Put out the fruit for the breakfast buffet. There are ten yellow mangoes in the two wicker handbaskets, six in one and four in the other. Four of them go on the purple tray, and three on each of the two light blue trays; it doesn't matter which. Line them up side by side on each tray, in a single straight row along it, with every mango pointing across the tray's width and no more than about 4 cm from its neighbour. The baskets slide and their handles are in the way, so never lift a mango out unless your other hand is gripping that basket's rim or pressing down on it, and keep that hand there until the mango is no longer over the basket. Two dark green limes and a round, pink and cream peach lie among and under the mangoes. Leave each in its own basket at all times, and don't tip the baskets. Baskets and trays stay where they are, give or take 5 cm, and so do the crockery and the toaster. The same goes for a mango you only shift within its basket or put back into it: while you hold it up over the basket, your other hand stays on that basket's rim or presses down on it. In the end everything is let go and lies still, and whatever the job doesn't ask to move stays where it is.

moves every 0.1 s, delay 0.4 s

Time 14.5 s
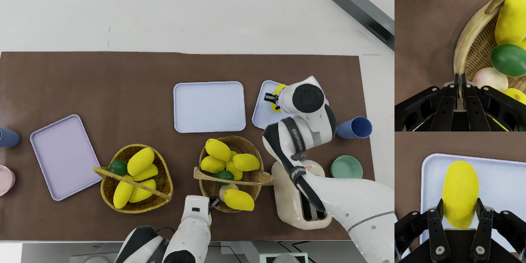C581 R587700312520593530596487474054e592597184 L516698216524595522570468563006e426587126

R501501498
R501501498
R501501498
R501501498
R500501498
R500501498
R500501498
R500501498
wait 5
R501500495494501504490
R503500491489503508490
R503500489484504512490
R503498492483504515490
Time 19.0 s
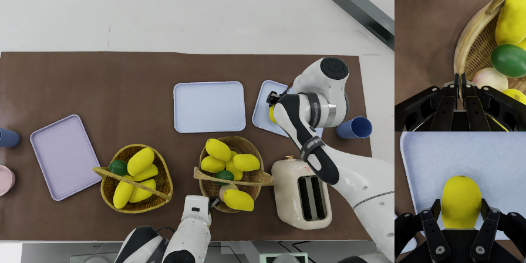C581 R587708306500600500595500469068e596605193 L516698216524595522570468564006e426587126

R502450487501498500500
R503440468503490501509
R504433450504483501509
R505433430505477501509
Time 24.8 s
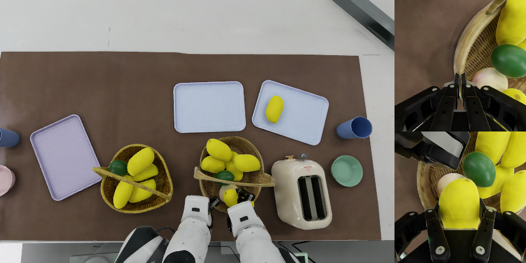C581 R537691220498594534538470587059e602584110 L516698216524595522570467563006e426587126

R502503499
R502503498
R502503498
R509492495
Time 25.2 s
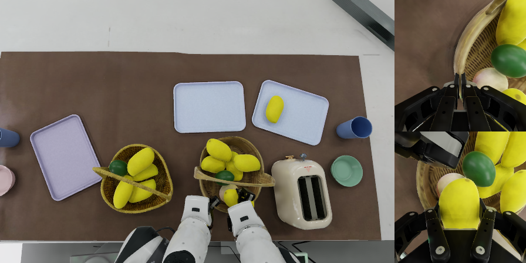C581 R538691220498594534539470587059e602584110 L516698216524595522570467563006e426587126

R516482491
R526467487500502501490
R534453482500503502490
R537436479502508505490
R538427476503512508490
R540423479502518511490
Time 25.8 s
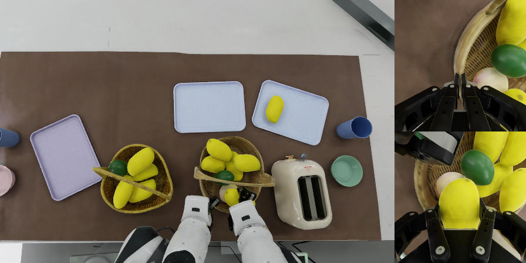C581 R539690220498594533540470587059e603585108 L516698216524595522570467563006e426587126

R540422483501522513490
R542429498498526515490
R543437512496527515490
R542451529492528514490
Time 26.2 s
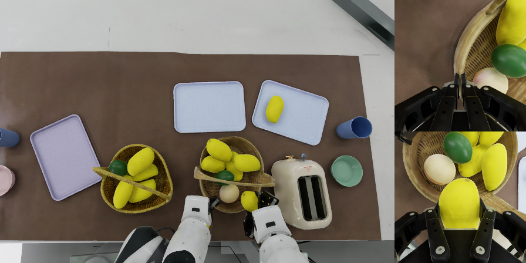C581 R551676219501594534549470582059e610590097 L516698216524595522570467563006e426587126

R539461542488529514490
R533471554486529513490
R527477565485529513490
R521483573486529512490
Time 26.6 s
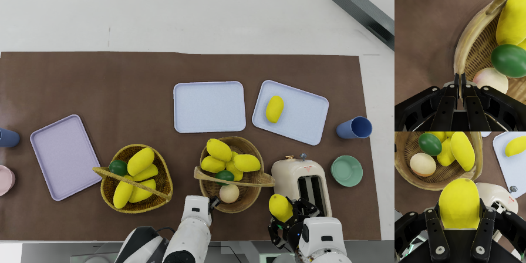C581 R566657220499593536572476565059e613597087 L516698216524595522570467563006e426587126

R518487577487530512490
R516495577488530511490
R515501576489530510490
R514511572489528509490
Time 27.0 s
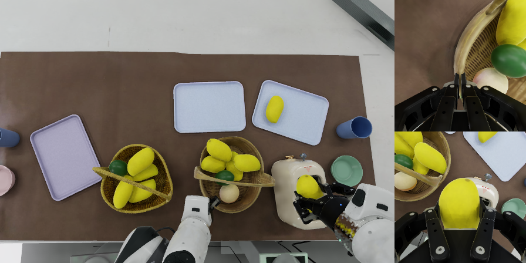C581 R581649234499596529591489541059e605589098 L516698216524595522570467563006e426587126

R514519568489526508490
R514528564488524508490
R514534561488522507490
R514539557487521506490
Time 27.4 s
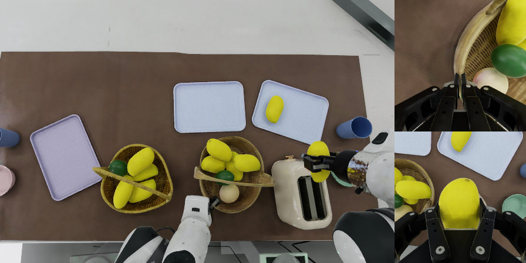C581 R590651257499598520600499510059e601581124 L516698216524595522570467563006e426587126

R513542555487520506490
R512545553487518505490
R512547552488517504490
R510550548489515504490
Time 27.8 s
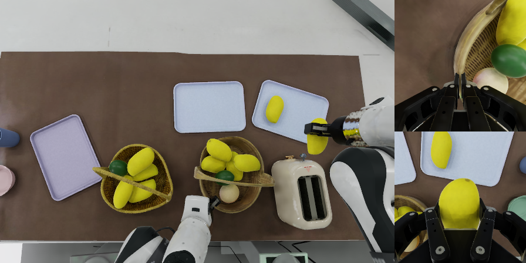C581 R597663275499599511599502483059e600582149 L516698216524595522570467563006e426587126

R508553545489514504490
R502539533492510504490
R496524523495506504490
R492507514497503504490
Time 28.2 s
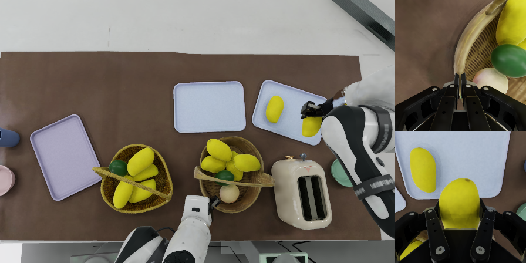C581 R604678287499600501594501466059e602588170 L516698216524595522570467563006e426587126

R489494507499502504490
R489487503499501504490
R489485502499501504490
R489486501499501504490
